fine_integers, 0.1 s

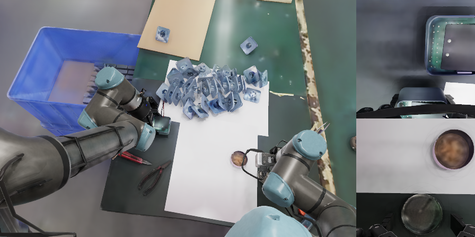R 386 -331 20, 0 -1 -100, 100 1 0, 87. L 521 98 26, 0 -42 -91, 100 0 0, 69. Camera 126 -41 902, 44 7 -89, 15 -99 0
38629,-33110,1988,22123,22285,-91,8710,52066,9845,2641,19847,19861,-4348,6938

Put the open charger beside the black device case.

38659,-32915,1598,22147,22267,-85,8760,52079,9944,2261,19852,19865,-4341,2908
